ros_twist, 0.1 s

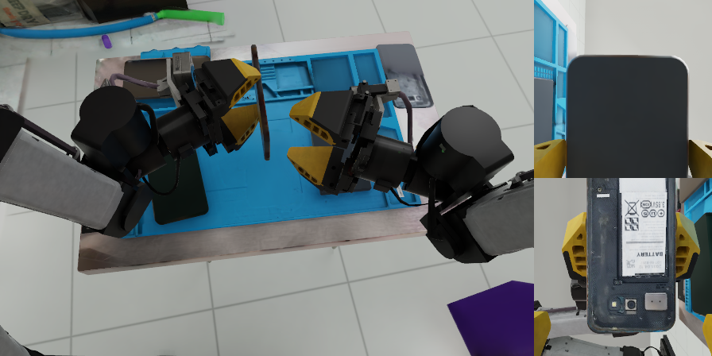R 304 2 142, 31 95 -1, -2 0 -100, 94. L 368 64 137, 56 -83 -1, 2 0 100, 72. Camera 66 31 556, 40 2 -92, 3 -100 -1

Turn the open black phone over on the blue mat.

right_twist: {linear: {x: 0.000, y: 0.000, z: 0.000}, angular: {x: 0.00, y: 0.00, z: 0.00}}
right_gripper: {position: 0.094}
left_twist: {linear: {x: -0.002, y: 0.001, z: 0.005}, angular: {x: -0.01, y: 0.01, z: -0.02}}
left_gripper: {position: 0.031}
